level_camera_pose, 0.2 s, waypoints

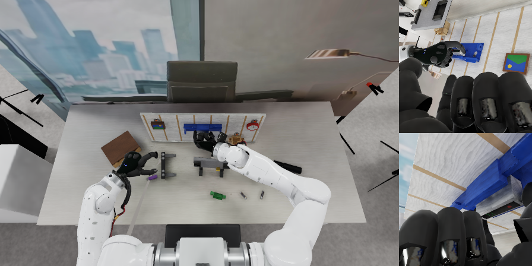R -1 1035 533, 3 40 92, 100 1 -4, 54, tips -34 -112 199, -22 -181 200, -19 -118 105, -9 -115 98, 5 -116 88. L -205 954 342, 86 52 5, 3 -14 99, 41, tips -27 129 203, -19 174 196, -13 122 113, 1 121 103, 13 122 90. Camera 1233, -1 89 45, 100 2 0
R500759383503540592600501496054t500500500i500500500m500500500r500500500l500500500 L449739335586552505503486599041t500500500i500500500m500500500r500500500l500500500

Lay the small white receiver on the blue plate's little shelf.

R500758385503540592600502496011 L449739335586552505503486599043
